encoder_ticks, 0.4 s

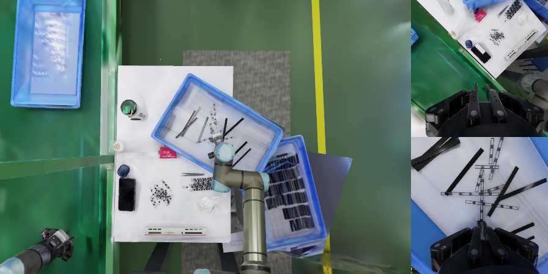R joints 84 -54 88 -124 -90 -205, 684 -149 31, 0 0 -100, 33 -94 0, 7. L joints 104 -101 98 -88 -90 240, 369 440 349, 0 1 -100, -72 -70 0, 23. Camera 707 -73 1323, 4 0 -100, 0 -100 0
2999,1438,3044,639,1027,-285,7,3226,902,3160,1052,1030,4781,23

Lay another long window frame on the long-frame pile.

2999,1428,3037,658,1026,-284,6,3226,902,3160,1052,1030,4781,23
